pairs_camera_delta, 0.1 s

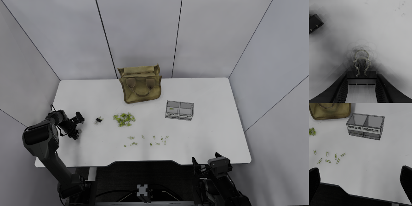R 215 231 768, -23 -44 87, 97 -13 19, 99. L -465 179 1071, 1 52 85, 63 66 -41, 32. Camera 1030, 0 -51 -86

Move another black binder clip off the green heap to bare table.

R: position x=-1 y=-24 z=+9 rotation rx=-9.2 ry=+0.3 rz=+0.2 | L: position x=+0 y=-2 z=-3 rotation rx=+0.0 ry=-0.4 rz=+0.3 grip=+14
